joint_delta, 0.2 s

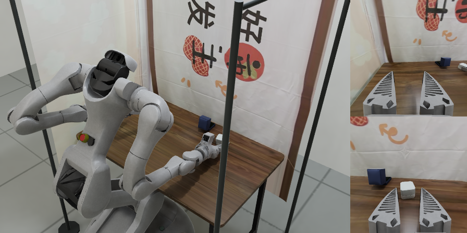R joints -87 3 1 -120 -4 -9 9, 501 -192 27, 95 11 -29, 11 -99 0, 78. L joints 124 14 -11 -153 -16 11 5, 353 256 129, 93 -5 -37, -6 -100 0, 99. Camera -836 -997 1244, 63 53 -56, 64 -77 0

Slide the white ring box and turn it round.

R504501496506498507496489 L500500500500500500500502
